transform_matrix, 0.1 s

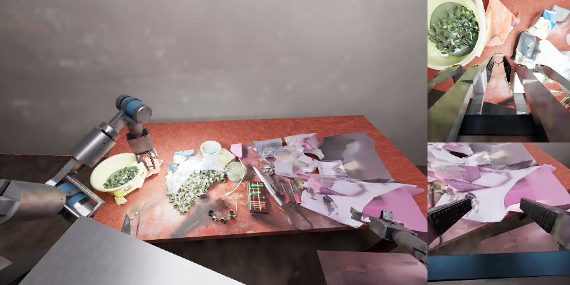R 625 -403 104, 74 0 -68, 2 -100 1, 92. L 506 492 149, 10 4 -99, 70 -72 4, 21. Base. Head 21 43. Camera 47 20 855, 69 25 -68, 35 -94 0
right matrix: 0.677 0.018 0.736 0.625 0.021 -1.000 0.005 -0.403 0.735 0.012 -0.677 0.104; gripper: 0.092
left matrix: 0.712 0.695 0.095 0.506 0.695 -0.718 0.043 0.492 0.098 0.036 -0.995 0.149; gripper: 0.021
base: 0.000 0.000 0.000
head: 0.359 0.749

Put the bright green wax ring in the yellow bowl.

right matrix: 0.678 0.018 0.735 0.626 0.021 -1.000 0.006 -0.403 0.735 0.012 -0.678 0.104
left matrix: 0.612 0.782 0.115 0.507 0.782 -0.621 0.058 0.551 0.117 0.054 -0.992 0.153; gripper: 0.015
